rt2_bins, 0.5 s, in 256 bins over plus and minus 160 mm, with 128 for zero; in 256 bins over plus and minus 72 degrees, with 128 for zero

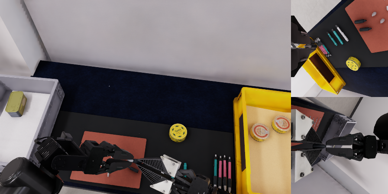R 443 40 195, 32 94 -11, 79 -20 57, 12. L 438 81 217, 28 -71 -64, 80 -20 57, 9. Camera 167 -16 1001, 54 9 -83, 16 -99 0

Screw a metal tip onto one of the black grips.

0 128 128 128 128 128 128 255 128 129 129 159 86 76 255
